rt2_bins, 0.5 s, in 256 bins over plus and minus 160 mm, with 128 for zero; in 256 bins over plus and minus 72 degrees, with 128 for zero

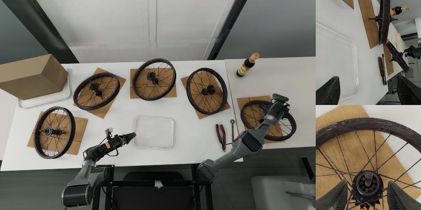R 317 -719 162, 22 -42 -88, -55 -80 25, 44. L 199 119 169, 48 -82 -32, -12 -42 90, 65. Camera 0 -10 1193, 34 -2 -94, -3 -100 1

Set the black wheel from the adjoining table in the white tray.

0 130 123 116 129 128 128 255 128 128 128 128 128 128 87
